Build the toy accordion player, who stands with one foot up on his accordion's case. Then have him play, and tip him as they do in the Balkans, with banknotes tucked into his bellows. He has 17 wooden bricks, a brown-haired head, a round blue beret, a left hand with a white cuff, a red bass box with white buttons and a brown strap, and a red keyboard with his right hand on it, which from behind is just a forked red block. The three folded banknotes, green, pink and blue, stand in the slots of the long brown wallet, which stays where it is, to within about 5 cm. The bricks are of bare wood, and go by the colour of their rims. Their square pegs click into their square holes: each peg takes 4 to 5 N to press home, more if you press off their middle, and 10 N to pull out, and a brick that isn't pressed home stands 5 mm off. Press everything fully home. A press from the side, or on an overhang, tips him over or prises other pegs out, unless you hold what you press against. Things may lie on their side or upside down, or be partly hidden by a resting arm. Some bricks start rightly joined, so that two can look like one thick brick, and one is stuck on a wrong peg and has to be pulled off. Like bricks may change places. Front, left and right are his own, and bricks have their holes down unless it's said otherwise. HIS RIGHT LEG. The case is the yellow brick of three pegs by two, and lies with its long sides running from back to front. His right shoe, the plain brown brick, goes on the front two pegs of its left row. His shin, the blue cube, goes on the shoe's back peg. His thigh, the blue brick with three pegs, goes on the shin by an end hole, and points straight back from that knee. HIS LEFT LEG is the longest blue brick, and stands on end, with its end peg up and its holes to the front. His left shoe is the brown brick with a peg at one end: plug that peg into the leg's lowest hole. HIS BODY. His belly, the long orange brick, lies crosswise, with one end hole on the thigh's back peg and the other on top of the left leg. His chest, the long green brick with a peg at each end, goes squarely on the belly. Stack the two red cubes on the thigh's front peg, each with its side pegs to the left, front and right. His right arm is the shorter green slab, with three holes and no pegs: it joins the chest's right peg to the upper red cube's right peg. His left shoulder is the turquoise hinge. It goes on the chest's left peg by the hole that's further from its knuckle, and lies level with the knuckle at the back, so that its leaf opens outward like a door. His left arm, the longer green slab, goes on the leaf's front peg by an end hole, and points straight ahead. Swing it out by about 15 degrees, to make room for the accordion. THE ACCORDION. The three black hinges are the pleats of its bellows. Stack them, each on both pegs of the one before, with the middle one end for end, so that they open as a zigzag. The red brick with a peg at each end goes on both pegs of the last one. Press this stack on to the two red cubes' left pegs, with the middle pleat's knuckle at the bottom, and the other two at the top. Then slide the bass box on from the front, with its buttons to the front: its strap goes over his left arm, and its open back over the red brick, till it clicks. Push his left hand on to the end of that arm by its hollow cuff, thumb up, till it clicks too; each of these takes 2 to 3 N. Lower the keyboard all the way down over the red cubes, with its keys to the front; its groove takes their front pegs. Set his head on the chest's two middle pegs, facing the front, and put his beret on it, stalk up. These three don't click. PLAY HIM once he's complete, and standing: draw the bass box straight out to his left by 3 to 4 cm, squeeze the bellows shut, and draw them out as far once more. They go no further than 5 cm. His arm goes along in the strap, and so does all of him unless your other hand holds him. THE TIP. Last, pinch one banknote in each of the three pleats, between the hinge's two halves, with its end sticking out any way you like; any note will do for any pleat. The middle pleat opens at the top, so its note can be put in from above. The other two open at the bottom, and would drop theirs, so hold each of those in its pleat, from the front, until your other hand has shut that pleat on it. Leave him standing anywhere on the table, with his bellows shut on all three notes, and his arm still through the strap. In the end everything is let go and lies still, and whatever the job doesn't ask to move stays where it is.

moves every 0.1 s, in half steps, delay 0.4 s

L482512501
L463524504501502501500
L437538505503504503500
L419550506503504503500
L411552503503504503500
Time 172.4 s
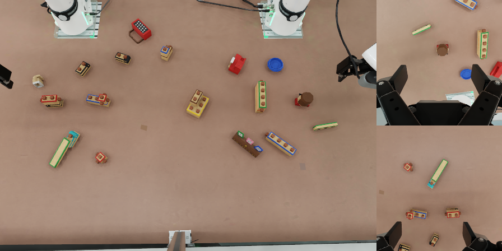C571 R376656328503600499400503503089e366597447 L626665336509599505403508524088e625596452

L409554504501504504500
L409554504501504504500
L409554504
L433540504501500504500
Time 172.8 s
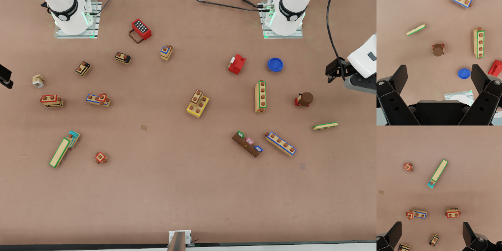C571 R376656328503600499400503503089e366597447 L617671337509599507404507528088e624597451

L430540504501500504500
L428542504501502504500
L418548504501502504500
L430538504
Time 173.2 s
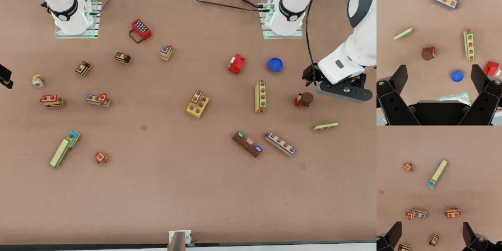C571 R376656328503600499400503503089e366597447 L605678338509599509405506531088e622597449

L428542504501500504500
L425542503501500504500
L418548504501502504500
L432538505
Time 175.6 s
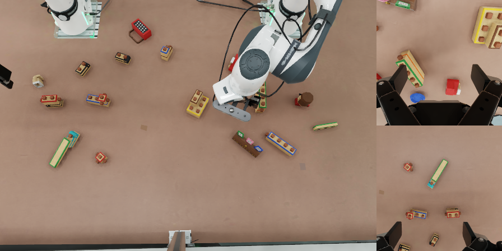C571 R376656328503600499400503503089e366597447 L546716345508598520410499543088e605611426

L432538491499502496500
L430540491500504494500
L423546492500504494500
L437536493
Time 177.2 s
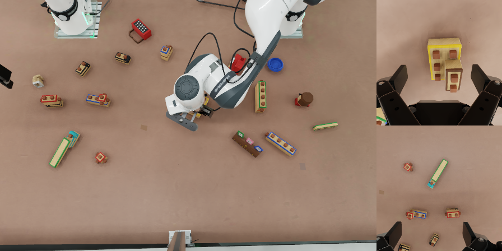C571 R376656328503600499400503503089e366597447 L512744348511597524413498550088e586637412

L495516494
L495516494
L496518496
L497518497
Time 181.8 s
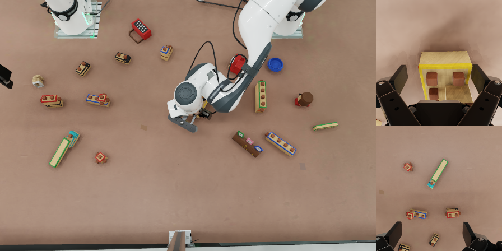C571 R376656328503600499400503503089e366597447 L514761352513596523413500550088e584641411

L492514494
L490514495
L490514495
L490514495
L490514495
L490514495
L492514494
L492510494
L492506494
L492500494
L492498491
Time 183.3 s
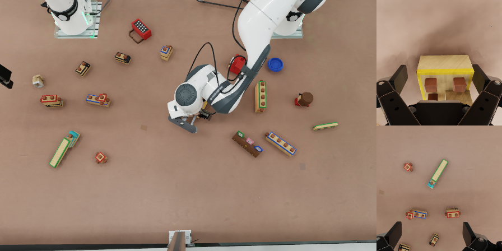C571 R376656328503600499400503503089e366597447 L514763352513597523413500550088e583642410

L494500497
L494500497
L494500497
L494500497
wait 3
L503498503
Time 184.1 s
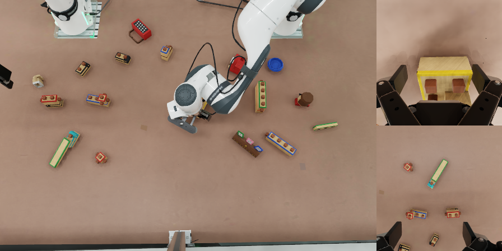C571 R376656328503600499400503503089e366597447 L514763352513597522413500549088e583643410

L503496503
L503496503
L503496503501502499460
L503498503501502499460
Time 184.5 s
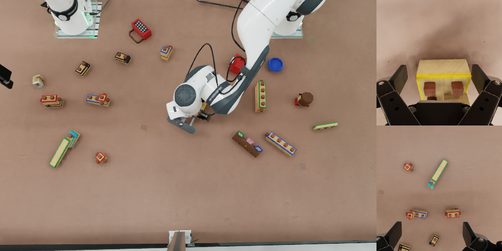C571 R376656328503600499400503503089e366597447 L513763351512597522413500549088e583643410

L503498506501502499460
L503498506501502499460
L504498504504500499460
L504498504504500499460
L504498504503500500460
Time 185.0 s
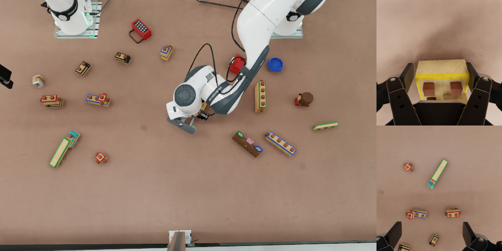C571 R376656328503600499400503503089e366597447 L513763351513597522413500550065e583643410

L503498506
L503498506
L503498506
L503498506
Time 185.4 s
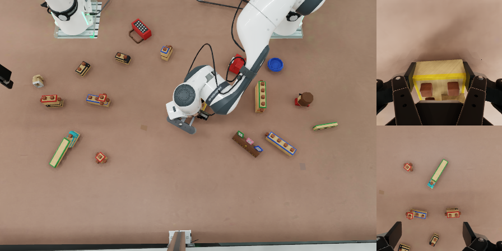C571 R376656328503600499400503503089e366597447 L513763351513597522413500550065e583643410

L503478506
L503456506
L499428511503488500490
L498402518503476500490
L494402529503460500490
L492416539503452500490
L495442548503446500490
L497464554504444502490
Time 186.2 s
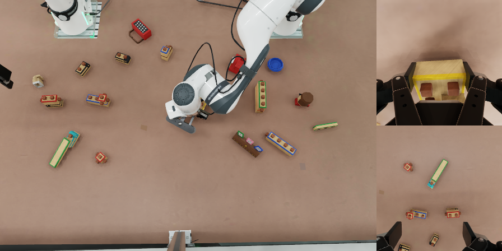C571 R376656328503600499400503503089e366597447 L512759351513597522411501546065e583642411

L497478554503444503490
L495484548500444503490
L498484545500442503490
L499482544500442503490
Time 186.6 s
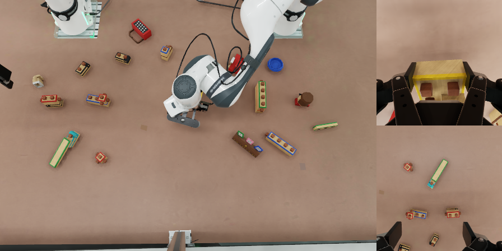C571 R376656328503600499400503503089e366597447 L509749355507597525403502523065e585636413

L498480542499442501490
L499480541499442501490
L499480541497442500490
L499480541496442501490
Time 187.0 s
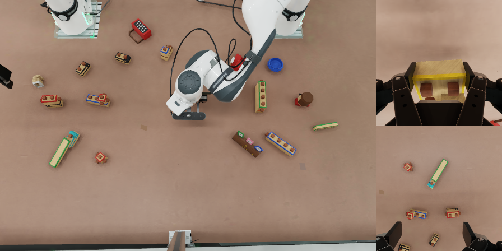C571 R376656328503600499400503503089e366597447 L506749361500596527400501495065e586632416

L501480540496442501490
L502478541497442503490
L504478540499440501490
L505478538497440500490
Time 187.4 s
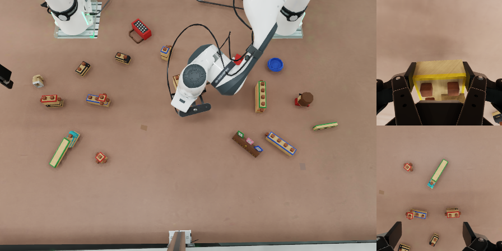C571 R376656328503600499400503503089e366597447 L503749366493596526406502467065e587627419

L505478536496440501490
L504478537496440501490
L504478537496440501490
L505478536496440501490
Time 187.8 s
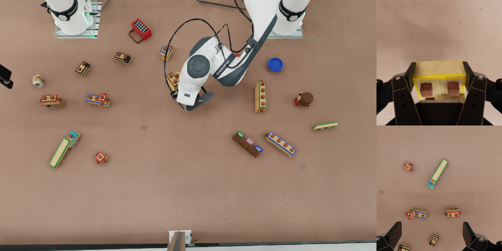C571 R376656328503600499400503503089e366597447 L500749371486596523419502441065e587623423

L504484534496440501490
L505488533497440503490
L507508531497444503490
L509522527497448503490
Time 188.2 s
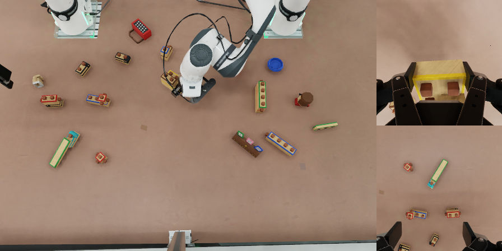C571 R376656328503600499400503503089e366597447 L497749376481597517439502421065e587619428

L513520518496460501490
L515522508496474501490
L514520498497484503490
L512520492497488503490
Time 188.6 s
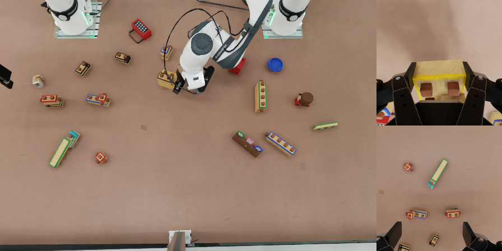C571 R376656328503600499400503503089e366597447 L495751382477597511463502407065e585617432

L512522489497490503490
L509516489497492503490
L508514490497492503490
L506512492497494503490
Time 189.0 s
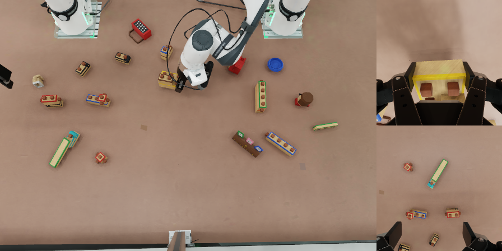C571 R376656328503600499400503503089e366597447 L496755384477597509471502404065e583618433

L505512490497494503490
L505514490497494503490
L502510490497494503490
L502504490496494504490
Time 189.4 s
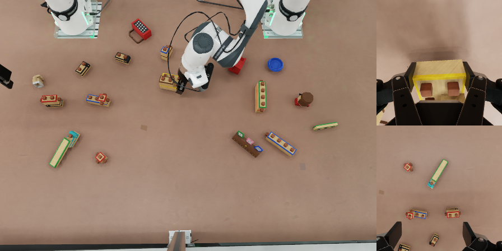C571 R376656328503600499400503503089e366597447 L496759384477597509472502404065e582619432

L501498489496494504490
L501494489496496504490
L502494490497496503490
L502494490497496503490
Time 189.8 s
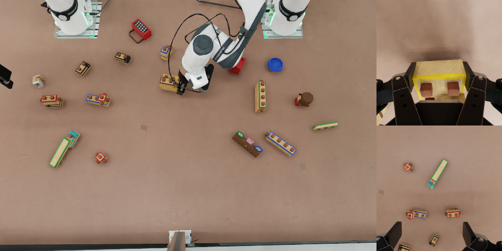C571 R376656328503600499400503503089e366597447 L497761384478597509472502404065e582620431

L502494490497496503490
L502494490497496503490
L502494490497496503490
L502494490
L503494494
L503494497
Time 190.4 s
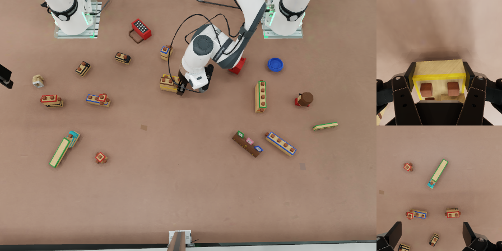C571 R376656328503600499400503503089e366597447 L496761384477597508473502404065e581621431

L504494499
L504494499
L504494499
L504494499
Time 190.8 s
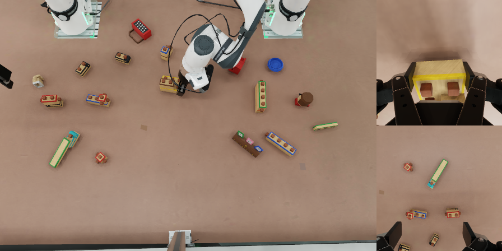C571 R376656328503600499400503503089e366597447 L496761383477597507474501403065e581621431

L504494499
L504494502
L504496502
L504496502
L504496502
L504496502
L504496502
L503496503
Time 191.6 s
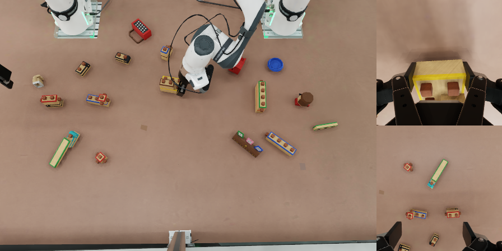C571 R376656328503600499400503503089e366597447 L496761382476597507474500403065e581621432

L504496504
L504496504
L506502503
L506508503
L506510503
L504512502
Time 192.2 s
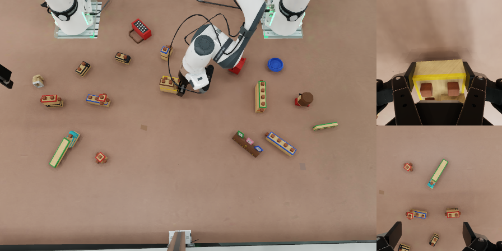C571 R376656328503600499400503503089e366597447 L496761382476597507474500403065e581621432

L503516503
L501514501
L501514501
L500512500
L500512500
L500512500
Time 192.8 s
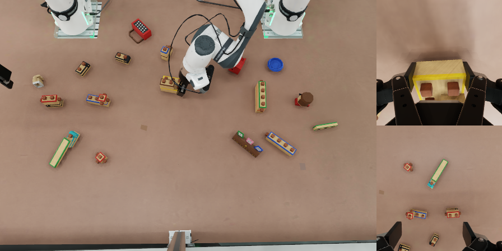C571 R376656328503600499400503503089e366597447 L497762383476597507474500403065e581621432

L500512500
L500512500
L499512501
L497510500
L497506500
L496502498
L496502498
L496502498
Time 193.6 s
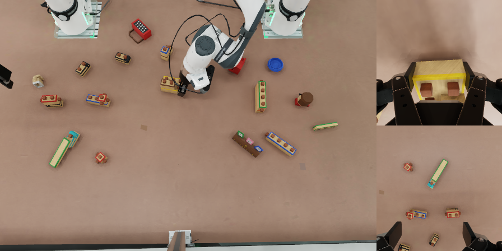C571 R376656328503600499400503503089e366597447 L497763383476597506474500403065e581621431

L496502498
L496502498
L496502498
L496502498
L496502498
L496502498
L496502498
L496502498
L496502498
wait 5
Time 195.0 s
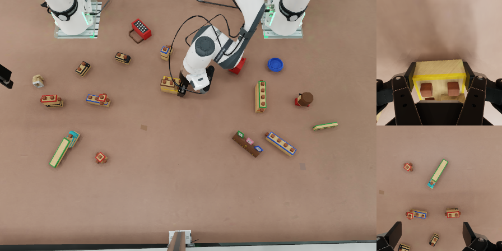C571 R376656328503600499400503503089e366597447 L497763382476597506474500403065e581621431

L500500503501500501514
L500500503501500501514
L500500503501500501514
L500500503501500501510
hold
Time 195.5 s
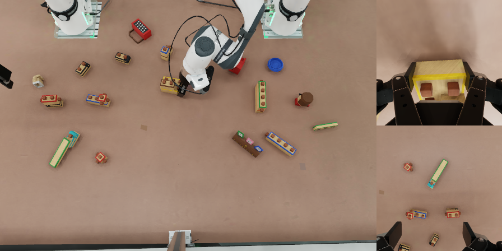C571 R376656328503600499400503503089e366597447 L497763382476597506474500403065e580622431

hold
L503498497
L504498499
hold
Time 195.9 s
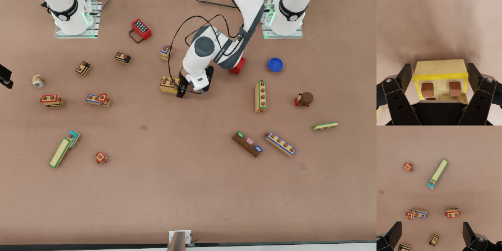C571 R376656328503600499400503503089e366597447 L496764383476597507474500403078e580622431

hold
hold
R514510512500502500472 L508478500
R528520525503502500472 L513456499
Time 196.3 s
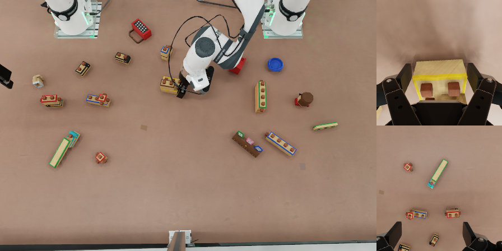C571 R376656328503600499400503503089e366597447 L496763382475597507474500403078e581622431

R548534541504504499473 L520428501497502497500
R562542557504508499491 L525402507496506496500
R565542563501508499500 L533392516495508494500
R567542568501508499500 L540400529491516490500
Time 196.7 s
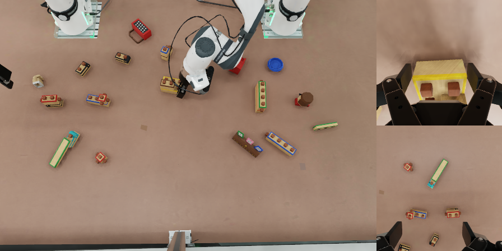C571 R376657328503600499400503503069e366597447 L496763382475597507474500403078e581621431

R566542573501510499500 L543414542484522485500
R567544574503510497500 L540426553481526482500
R548532556500508497500 L536450546484518485500
R548532556502508496500 L530460545484516485500
